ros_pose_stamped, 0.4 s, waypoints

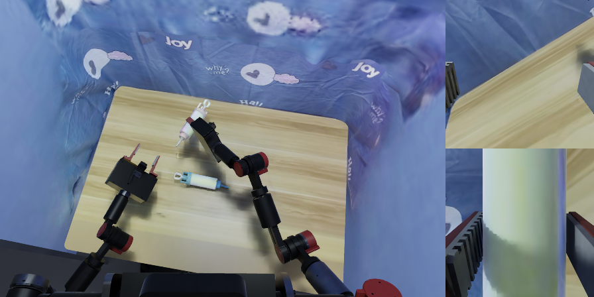R 584 58 162, 70 55 -45, -30 -35 -89, 44. L 475 211 157, 93 -32 -18, -37 -81 -46, 70. Camera 62 -34 1238, 37 -1 -93, 1 -100 2
right_pose: {position: {x: 0.5840, y: 0.0582, z: 0.1624}, orientation: {x: -0.783, y: 0.337, z: -0.252, w: 0.457}}
right_gripper: {position: 0.0435}
left_pose: {position: {x: 0.4748, y: 0.2108, z: 0.1573}, orientation: {x: -0.705, y: 0.307, z: -0.637, w: 0.050}}
left_gripper: {position: 0.0700}

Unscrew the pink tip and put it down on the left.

right_pose: {position: {x: 0.5836, y: 0.0582, z: 0.1618}, orientation: {x: -0.784, y: 0.336, z: -0.252, w: 0.457}}
right_gripper: {position: 0.0000}
left_pose: {position: {x: 0.4817, y: 0.1207, z: 0.1750}, orientation: {x: -0.593, y: 0.447, z: -0.663, w: 0.098}}
